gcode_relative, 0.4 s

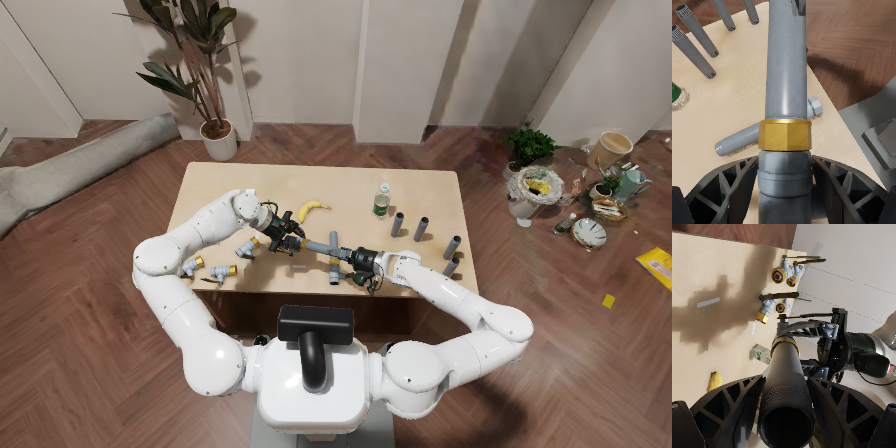R 421 -15 203, 33 89 -31, -25 39 88, 33. L 466 101 163, -5 -66 -75, -94 29 -20, 40. Camera -153 -35 1273, 54 1 -84, 6 -100 2

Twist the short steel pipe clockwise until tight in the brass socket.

T1 G91 G1 X1.3 Y2.7 Z-1.1 A3.5 B9.7 C-3.1 S16.8
T2 G91 G1 X-0.1 Y0.2 Z-0.1 A0.0 B0.0 C0.0 S22.1
